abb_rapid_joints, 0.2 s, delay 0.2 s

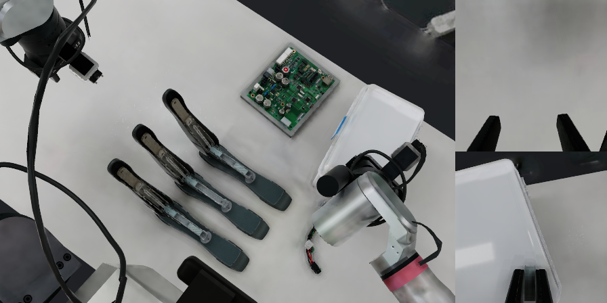R joints -75 -47 64 -99 -31 81 -3, 480 -139 164, 56 -14 -82, -23 -97 0, 10. L joints -85 107 -94 -89 -68 -58 2, 298 514 210, 0 0 -100, -100 -1 0, 59. Camera 142 -11 1090, 22 16 -96, 58 -81 0
T_ROB_R: MoveAbsJ [-75.4,-47.5,63.6,-98.9,-31.2,81.1,-3.4], vmax, fine, tool0;
T_ROB_R: g_MoveTo 10.3;
T_ROB_L: MoveAbsJ [-85.2,106.8,-94.2,-88.8,-68.0,-58.0,1.6], vmax, fine, tool0;
T_ROB_L: g_MoveTo 59.2;

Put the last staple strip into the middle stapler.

T_ROB_R: MoveAbsJ [-77.1,-50.2,62.9,-106.6,-33.8,82.7,-6.7], vmax, fine, tool0;
T_ROB_R: g_MoveTo 0.0;
T_ROB_L: g_MoveTo 60.1;
